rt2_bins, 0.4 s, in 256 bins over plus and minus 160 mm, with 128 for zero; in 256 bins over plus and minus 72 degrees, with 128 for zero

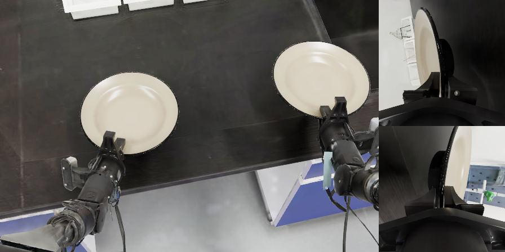R 381 -321 129, 89 -18 -43, 42 -9 90, 6. L 396 142 106, 83 -32 -45, -42 16 -89, 6. Camera -60 72 1001, 47 -9 -88, -19 -98 0

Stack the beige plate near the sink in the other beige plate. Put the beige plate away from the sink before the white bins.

0 128 128 127 128 128 128 255 128 128 128 128 128 128 255
